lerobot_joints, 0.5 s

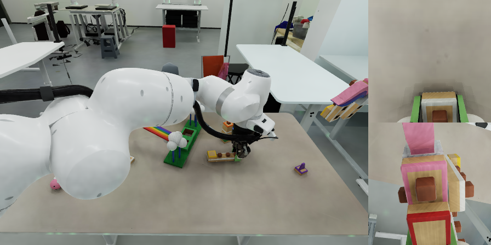R joints 20 -50 -16 -127 -14 89 -105, 325 -461 401, 20 2 -98, 90 39 19, 32. L joints -53 53 -2 -58 3 111 33, 454 -217 17, 0 0 -100, -100 -8 0, 32. Camera -69 1 584, 79 -2 -61, -1 -100 2
{"right_j1.pos": 19.7, "right_j2.pos": -50.2, "right_j3.pos": -16.4, "right_j4.pos": -126.8, "right_j5.pos": -14.3, "right_j6.pos": 89.3, "right_j7.pos": -104.5, "right_grip.pos": 39, "left_j1.pos": -53.2, "left_j2.pos": 53.3, "left_j3.pos": -2.3, "left_j4.pos": -58.1, "left_j5.pos": 2.9, "left_j6.pos": 111.3, "left_j7.pos": 32.6, "left_grip.pos": 38}

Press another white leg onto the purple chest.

{"right_j1.pos": 19.7, "right_j2.pos": -50.2, "right_j3.pos": -16.4, "right_j4.pos": -126.8, "right_j5.pos": -14.3, "right_j6.pos": 89.3, "right_j7.pos": -104.5, "right_grip.pos": 1, "left_j1.pos": -51.8, "left_j2.pos": 30.0, "left_j3.pos": -3.5, "left_j4.pos": -84.5, "left_j5.pos": -0.9, "left_j6.pos": 124.6, "left_j7.pos": 29.2, "left_grip.pos": 0}
